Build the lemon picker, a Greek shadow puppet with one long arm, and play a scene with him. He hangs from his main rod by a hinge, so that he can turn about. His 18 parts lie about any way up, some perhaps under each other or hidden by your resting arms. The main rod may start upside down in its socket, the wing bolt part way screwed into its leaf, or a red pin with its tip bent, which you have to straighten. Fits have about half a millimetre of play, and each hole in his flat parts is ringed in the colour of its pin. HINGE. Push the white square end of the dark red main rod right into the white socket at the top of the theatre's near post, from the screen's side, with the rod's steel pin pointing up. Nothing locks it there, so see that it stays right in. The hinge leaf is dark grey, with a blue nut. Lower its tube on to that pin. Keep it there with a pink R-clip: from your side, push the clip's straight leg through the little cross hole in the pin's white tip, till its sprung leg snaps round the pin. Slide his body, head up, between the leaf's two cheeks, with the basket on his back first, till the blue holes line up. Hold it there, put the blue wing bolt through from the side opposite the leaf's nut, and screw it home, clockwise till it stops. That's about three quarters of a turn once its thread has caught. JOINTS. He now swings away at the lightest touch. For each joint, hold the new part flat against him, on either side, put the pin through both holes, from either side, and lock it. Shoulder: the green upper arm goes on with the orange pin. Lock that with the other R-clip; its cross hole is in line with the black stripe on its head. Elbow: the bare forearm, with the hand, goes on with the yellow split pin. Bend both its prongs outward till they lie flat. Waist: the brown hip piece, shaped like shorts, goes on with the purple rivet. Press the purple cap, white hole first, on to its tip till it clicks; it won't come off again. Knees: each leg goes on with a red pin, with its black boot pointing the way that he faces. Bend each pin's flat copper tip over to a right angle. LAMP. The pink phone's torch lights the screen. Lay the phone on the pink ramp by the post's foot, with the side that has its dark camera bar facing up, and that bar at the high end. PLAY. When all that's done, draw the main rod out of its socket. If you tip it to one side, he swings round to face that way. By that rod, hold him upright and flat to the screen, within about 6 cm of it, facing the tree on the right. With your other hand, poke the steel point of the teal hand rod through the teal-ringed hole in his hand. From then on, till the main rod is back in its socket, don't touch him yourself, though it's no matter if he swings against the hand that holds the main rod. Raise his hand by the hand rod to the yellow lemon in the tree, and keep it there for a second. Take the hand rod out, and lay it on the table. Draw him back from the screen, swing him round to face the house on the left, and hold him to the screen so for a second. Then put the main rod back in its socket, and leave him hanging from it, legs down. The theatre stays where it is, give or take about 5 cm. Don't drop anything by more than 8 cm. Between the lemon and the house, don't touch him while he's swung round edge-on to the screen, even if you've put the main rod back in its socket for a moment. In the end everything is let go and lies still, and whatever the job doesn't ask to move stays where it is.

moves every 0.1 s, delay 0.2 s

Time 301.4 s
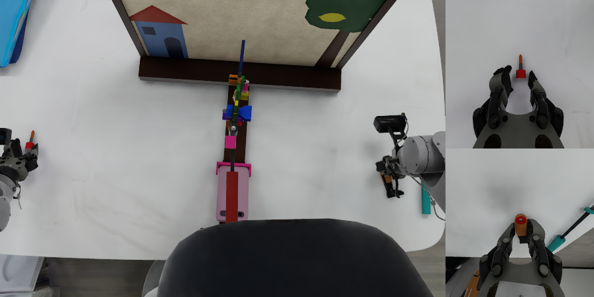C580 R610768287500600499600500507023e632666222 L375765303502571571600501497032e383647227

L501500499500500500482
L500500499500500500482
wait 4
R499486499 L500485500
R499470499 L501471500
R489472505504496505490 L514471503502506500490
R480481510509493508490 L530480505504512500490
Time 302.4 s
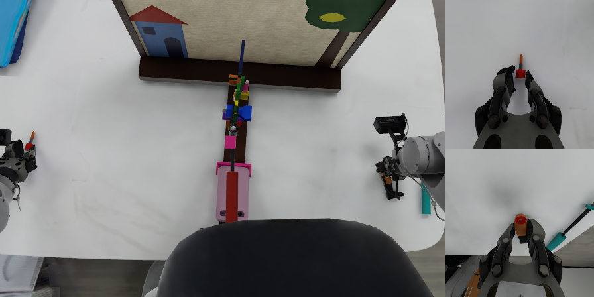C580 R609765285500600497600500507023e632664222 L375762302502571570600501497019e382645226

R480489505508494507490 L529488504503511499490
R479492503507494507490 L529491502503511499490
R477492505508493509490 L532491502504513500490
R479493504507494508490 L531493502503512500490
R480493504507494507490 L530493502503512500490
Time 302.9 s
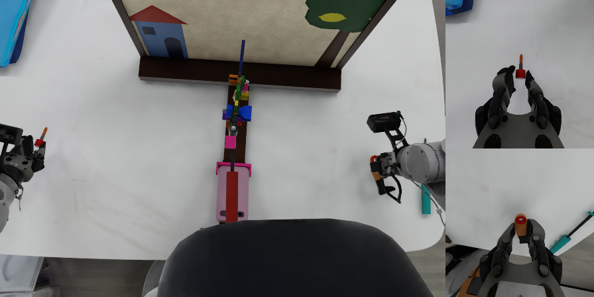C580 R598758288486598510598512518023e636659218 L388754303515568572597502477019e380639223

R476492505508493509490 L534492502504513500490
R478493504507494508490 L531493502504511499490
R479493505508494507490 L532493502503512499490
R476492506509493509490 L535493502503514500490
R479494504507494508490 L532492503504512500490e500504499
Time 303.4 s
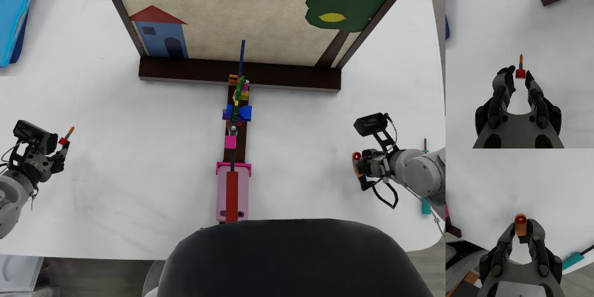C580 R586755290469593520592524532023e637658216 L405750303532564570590504456019e380639223

R479494504507494507490 L532492503504512500490e501505499
R475493505508493509490 L534492502503513499490
R476493504507494508490 L532493503503512499490
R478495504507494507490 L532492504504512500490
R475494505509493509490 L536491503504513500490
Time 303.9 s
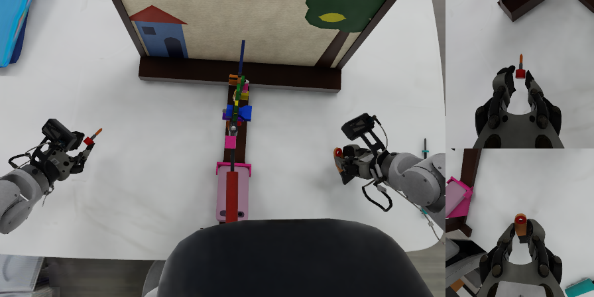C580 R575752292453584527583532546023e637658215 L420748303546561564578506438019e381640224

R478495504507494508490 L533491504504512499490
R478496503507494508490 L532491504504512499490
R475494506508493509490 L534491504504513500490
R477495504507494508490 L532491504504512500490
R477494506507494508490 L533490504504512499490
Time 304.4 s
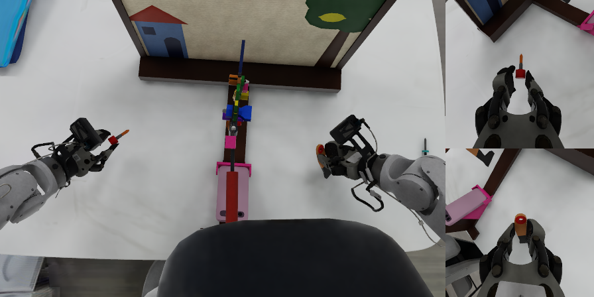C580 R561749294436570532571536561023e635662215 L438745303561557555560511421019e382642228

R475493506508493509490 L535491503504514499490
R477494506508495508490 L533491504504512499490e505509507
R477494506508495508490 L532491505504512500490e505510507
R475493506508493509490 L534492503504513500490
R477494506507494508490 L532491504504512499490
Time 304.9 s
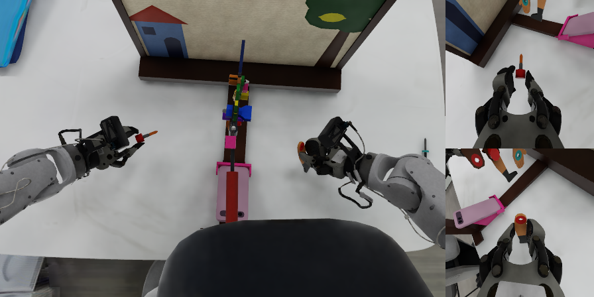C580 R549746296423555533557537573023e631669217 L455741303573554542540515410019e385645233

R477493508508494508490 L531491504504512499490
R474493507509493509490 L534491504504513500490
R477494507507495508490 L532491504504512500490
R477493507507495508490 L532490505504512499490
R475492507509493509490 L534491504504513499490
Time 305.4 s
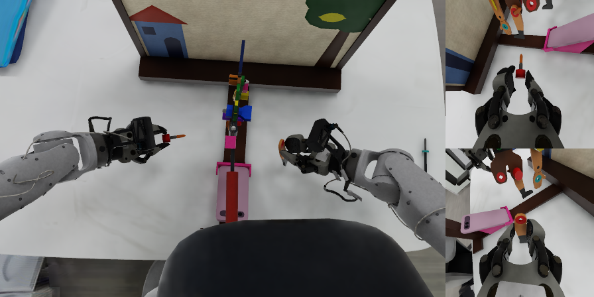C580 R538743297412539529543534584023e625676220 L470738303580553528520520404019e388649239

R476493507508494508490 L532491504504512500490
R477494507507495508490 L530491504504512500490e513509513
R478493507507494508490 L529492504504511500490e514510513
R480494507506495506490 L527492504503509499490
R484494507505497505490e490501518 L520494502502507499490
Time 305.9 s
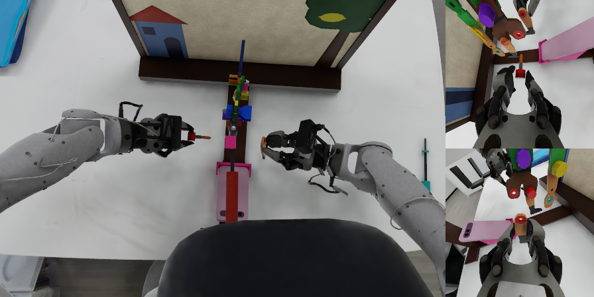C580 R525740299404520522527527592023e616684226 L487735303585552510496526403019e395652248

R486495505505497505490e492498519 L510496504502503499490
R488497504505496503490 L503498502
R489497505504497503490 L501499502
R491496505503497503490 L501498502
R492497504503498502490 L501498502
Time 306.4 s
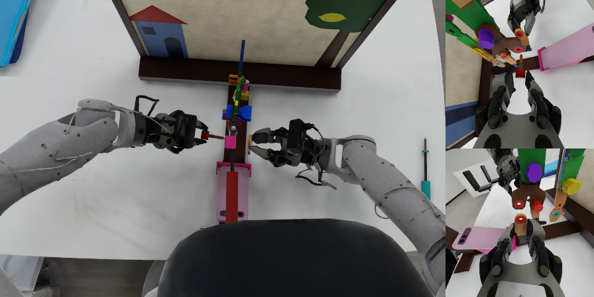C580 R517738300402509517518521596023e609685233 L494733303586551505489528405019e399654251

R492496505503498502490e496496514 L501498502
R492497504503498502490e496495515 L501499501
R493498504503498501490
R496498503
R498498503
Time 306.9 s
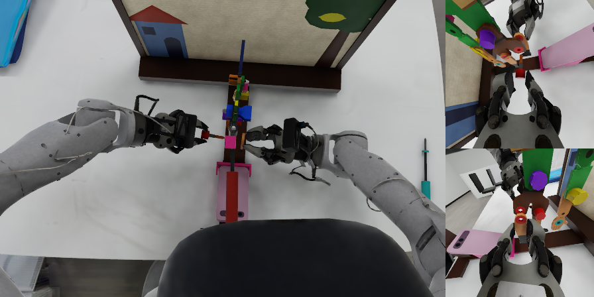C580 R514737300401504513514518597023e606685238 L494733303586551505489528405019e399654251

R500498503
R500498503
R500498503
R500498503
R500499502
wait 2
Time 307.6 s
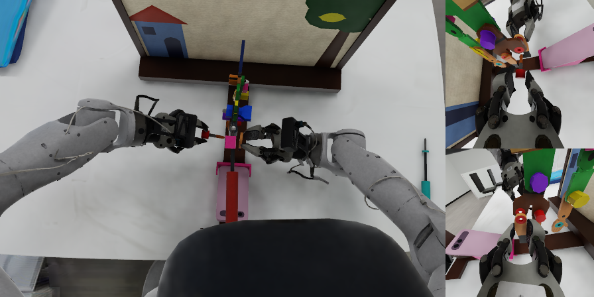C580 R512737301401503512513517598023e605685239 L494733304586551505489528405019e399654251

R496500501 L501499501500499499490
R493500501 L502499501
R493500501501500499490 L502500500499498499490
R494500501 L503500499499497498490
R493498501e501495507 L504499499499497497490
R493498501e500495508
R494500499
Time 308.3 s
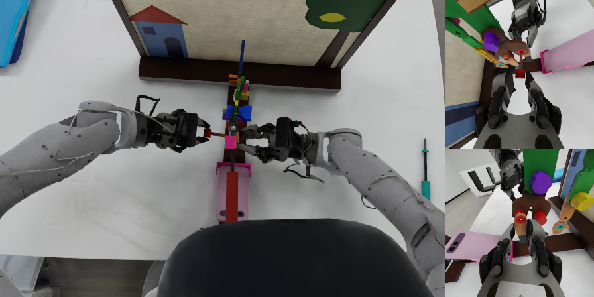C580 R510737302401504513514516598023e604686239 L495732304587548508493528404019e399654251

R496500499
R498500499
hold
hold
R499501498 L501500499
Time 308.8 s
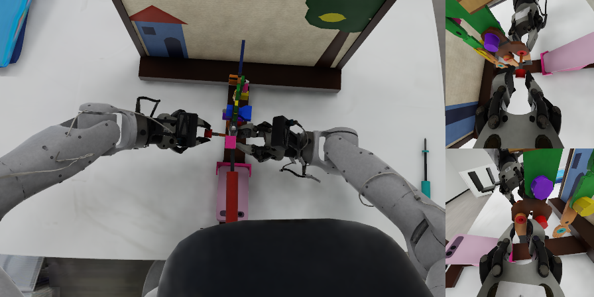C580 R508737302401504513513516598023e603685241 L496732304588548508494528404019e399655251

R499501497499500499490 L503500499500499500490
R499501498 L504500499
R501500499 L505500499
L506500499
Re503494505 L507500499
Re503494506 L508500499
L508500499
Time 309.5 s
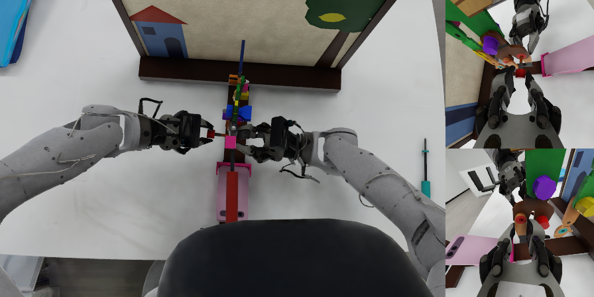C580 R507737301401505513513517598023e604684241 L497732304587548509495528404019e399655251

L509499499
L509499498
L509499498
L509499499
L509499499
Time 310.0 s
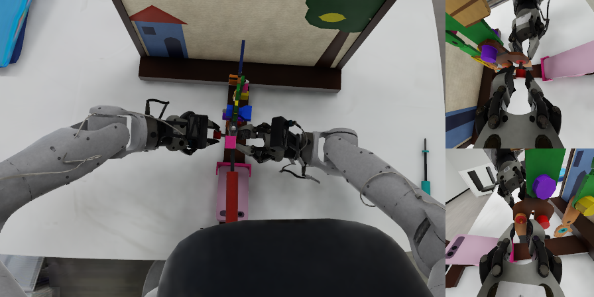C580 R508737301401505512513517598023e604683242 L501732303587548509495528404019e400656252

Re502494506 L508500499
Re502494507 L506500499
L506500499
L507499499
L506500499
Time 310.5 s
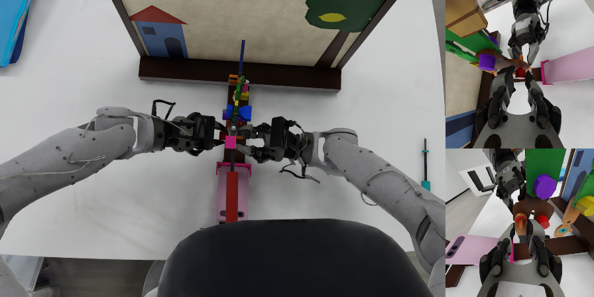C580 R508737301401505512513517598023e605682244 L504732303587548509495528404019e402657252

L503500499
L502500500
hold
L502499499
L502499499
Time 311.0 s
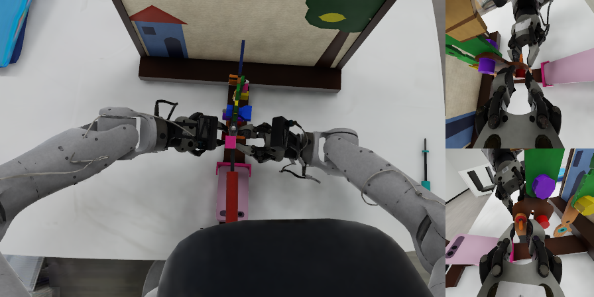C580 R508737301401505513513517598023e605682244 L505732303587548509495528404019e402657253

L502499499
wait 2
R499500499500500500514
R499500499500500500514
R500500499500500500511
R501502501 L497501502
R501502501 L497501502
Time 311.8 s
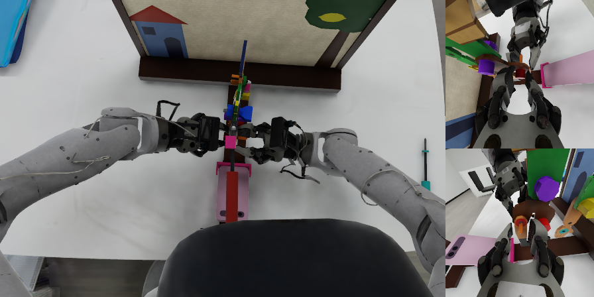C580 R507737301401505512513517598034e605682244 L507732302588547509495528404019e402657253

L498501501
L498501501
R514499498501500500500
R528498496502500499500
R528497498510500498500
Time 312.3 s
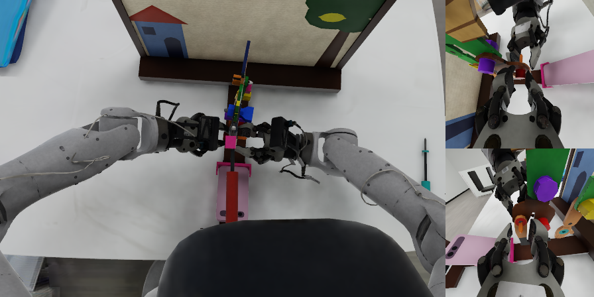C580 R508737301401505512513516598035e605681244 L506732302588547509495528404019e402657253

R520493499517499497500
R512491500519499497465
R511490501520499498465
R509492500519499498478
R508493501519499498500
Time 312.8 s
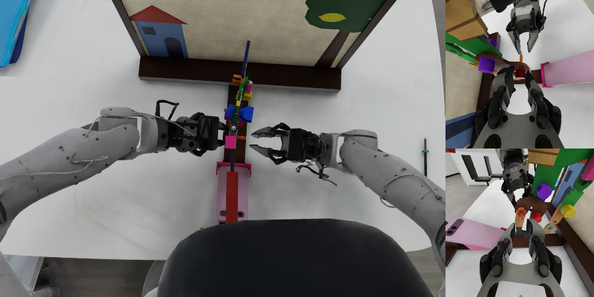C580 R517735300401506513513495599022e612678242 L506732303587548509495528404019e402657253

R507493501519499498500
R507494501519499497500
R506495500519499497500
R505495500520499498500
R504496500520499498500
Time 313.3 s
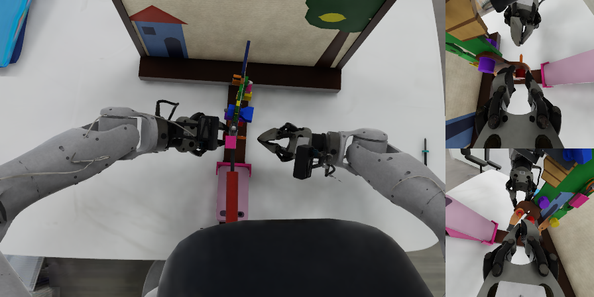C580 R522732301401505513510456589000e615676241 L506732303587548509495528404019e402657253

R504497501519499497500
R503497501519499497500
R502498501519499498500
R501499501519499498500
R500501502519499497500
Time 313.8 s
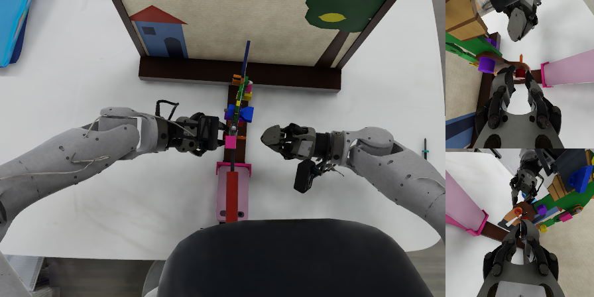C580 R523730301401505513506426567000e616675241 L506732303587548509495528404019e402657253

R498502502519500498500
R498502502519500498500
R497504501519499497500
R497504501519499497500
R496505501519499498500
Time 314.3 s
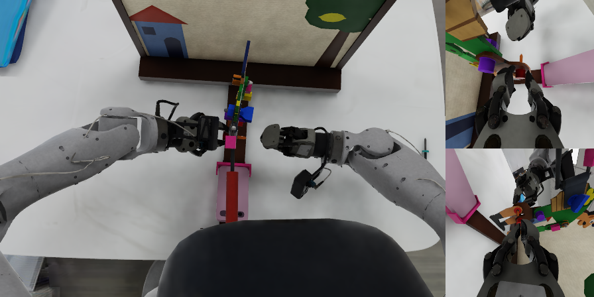C580 R523731302401504513501407536000e615676241 L506732303587548509495528404019e402657253

R495506501519499498500
R494508500518500497500
R493508500518500497500
R489508500518499498500
R485508501517499498500
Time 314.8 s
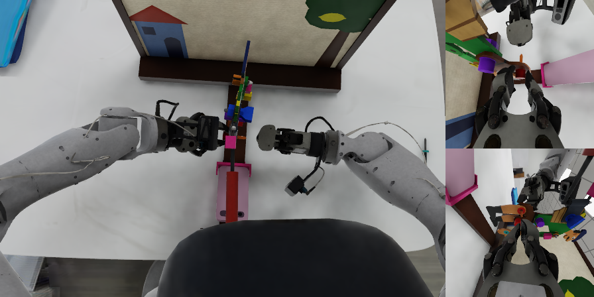C580 R521733302401503514497400500000e612678243 L506732303587548509495528404019e402657253

R481505501509499498500
R480502502
R482499502e490509498
R484498502e492509497
R492497501
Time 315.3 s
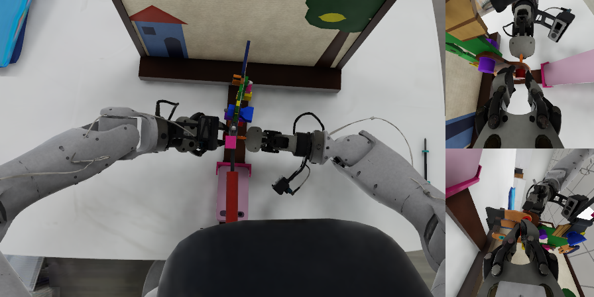C580 R513736303401504513494402481000e607680244 L506732303587548509495528404019e402657253

R496496500
R504495499
R509494499
R508491499
R504489498e509499491
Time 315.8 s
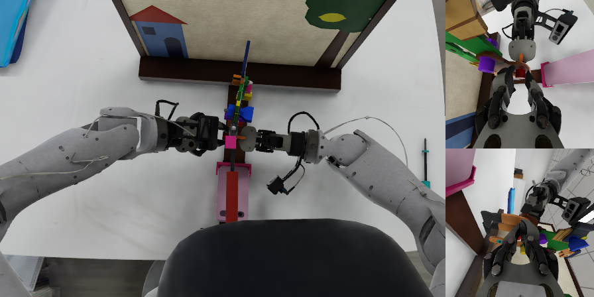C580 R511735303401504513494402481000e606681243 L506732303587548509495528404019e402657253

R499487499e507500492
R497487499
R494491499
R493494500
R495496501
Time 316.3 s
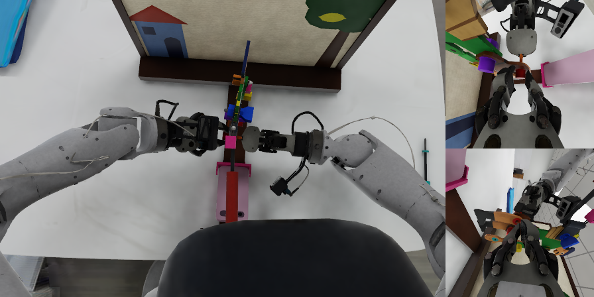C580 R512730302401504513494402482000e610680241 L506732303587548509495528404019e402657253

R493496501
R491497501
R493497501
R496496500
R496496500 L502499499
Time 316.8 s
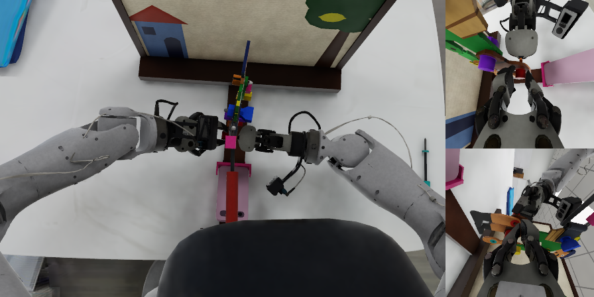C580 R510730302401504514493402482000e610681241 L505732303587548510495528404019e402657253

R496496500e497504498 L502499499
R496496500 L502499499
R496496500 L502499499
R497497500 L502499499
R497497500 L502499499
R497497500 L502499499
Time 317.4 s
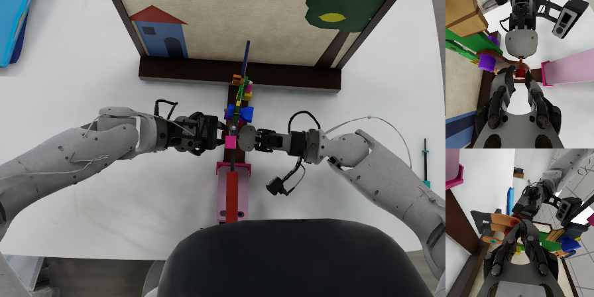C580 R510730302401505513493402482000e610681240 L505732303587548510495528404019e402657253

R497496500 L502499499
R497496500 L502499499
R497497500 L502499499
R497497500 L502499499
R497496500 L502499499
R503496499 L502499499500500499514
R509496498 L502499499500500499514
R522498497500501502500 L501500499500500500511
R535502496498503501500 L497501502
R538507494492508503537 L498501502
R537508493488512506537 L498501501
R535511490487512507527
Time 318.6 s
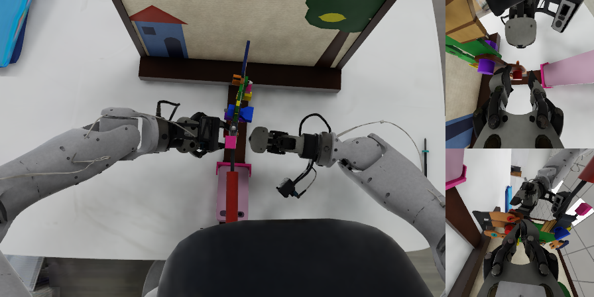C580 R516728301401501515496402483000e613680238 L507732302588547509495528404032e402657253

R535510490487512507508
R534509490487512507500
R534509490487512507500e511499471
R535509490487512507500e510499471
R535508490487513507500
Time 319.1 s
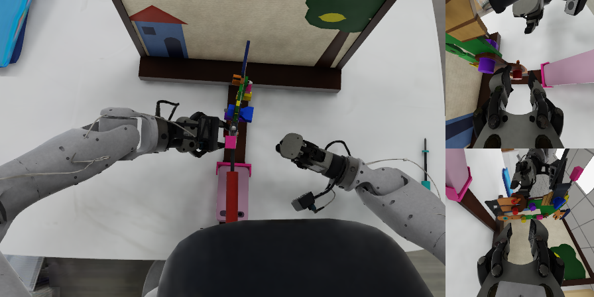C580 R535731298408493539511401507036e621679225 L506732302588547509495528404032e402657253

R535508489487512507500
R535507489487512508500
R535507489487512507500
R534507489487512507500
R534507489487512507500
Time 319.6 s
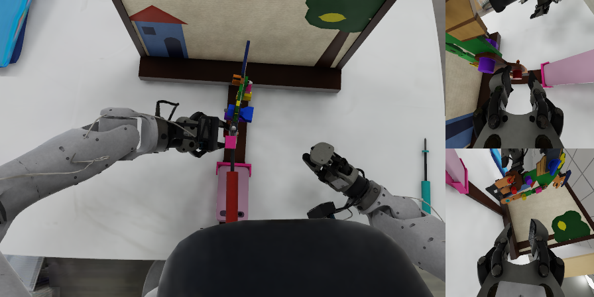C580 R553735295422492562530408525036e626676214 L506732302587547509495528404032e402657253

R533507489487512508500e508490479
R533506489487511508500e508489480
R534506489487512508500
R534506490487512507500
R532506489487511507500
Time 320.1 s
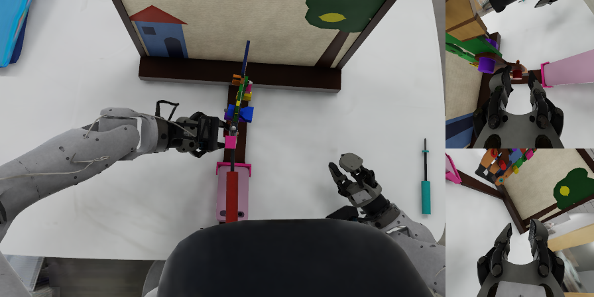C580 R569738291438497578548420536036e630672206 L506732302587548510495528404032e402657253

R532505490487511507500
R532505490487511508500
R532506490488511508500
R531506490488511507500
R531506491487511508500
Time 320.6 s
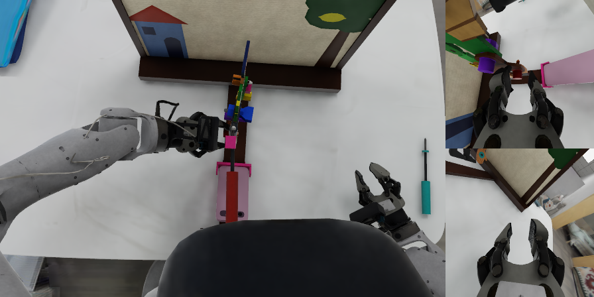C580 R588742287459512591570440539036e635663201 L506732302587548510495528404032e402657253

R530505491487511508500
R530505491488512507500
R529506491488512507500
R529507492488511508500
R529507492488511508500
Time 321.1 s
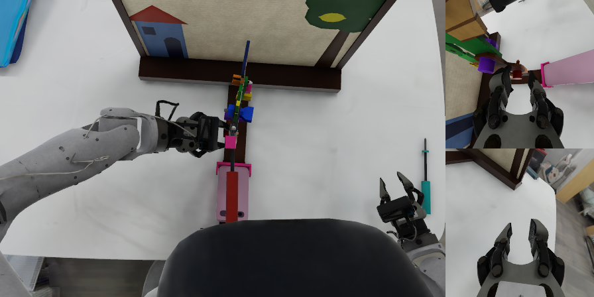C580 R604746282478529593586461532036e638654201 L506732302587548510495528404032e402657253

R529507493488511507500
R527507493488511507500
R527507494488511508500
R526507494488511508500
R515502498494506504500
